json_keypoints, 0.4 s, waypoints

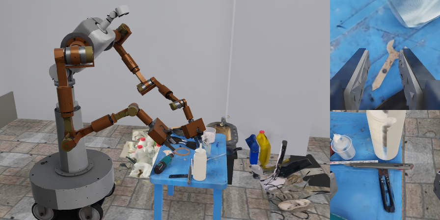R 462 -329 186, 70 0 -71, 1 -100 0, 69. L 607 0 37, 40 -29 -87, -62 -78 -2, 19. Camera 571 -1777 910, -10 93 -34, 99 10 0
{"right": {"points": [377.1, -329.2, 271.1, 461.4, -284.6, 185.9, 461.9, -373.2, 186.1]}, "left": {"points": [559.6, 34.6, 141.8, 595.2, -15.5, 36.9, 619.5, 15.0, 37.9]}}

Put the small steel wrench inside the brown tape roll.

{"right": {"points": [377.2, -329.4, 270.8, 461.5, -284.5, 185.5, 462.0, -374.1, 185.9]}, "left": {"points": [583.6, 50.9, 154.4, 588.3, -9.1, 47.8, 631.0, 13.7, 47.8]}}
